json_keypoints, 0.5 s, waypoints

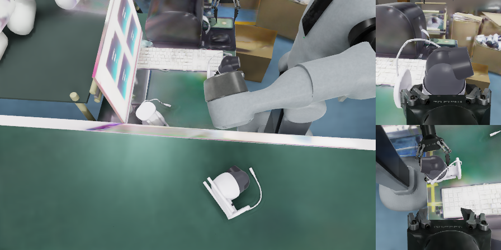R 299 -276 227, -8 30 -95, 99 -7 -10, 71. L 272 -137 76, 8 -88 -46, -99 -10 2, 87. Camera 399 600 947, 3 -46 -89, -100 -7 0
{"right": {"points": [308.7, -311.9, 341.1, 254.3, -273.3, 231.5, 344.5, -279.2, 222.3]}, "left": {"points": [261.9, -30.6, 131.6, 218.6, -142.0, 77.2, 324.8, -131.0, 75.0]}}

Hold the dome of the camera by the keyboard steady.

{"right": {"points": [308.6, -311.7, 341.1, 254.7, -273.3, 231.3, 344.0, -279.3, 222.3]}, "left": {"points": [262.1, -30.7, 121.7, 227.1, -141.3, 66.9, 317.0, -131.9, 65.2]}}
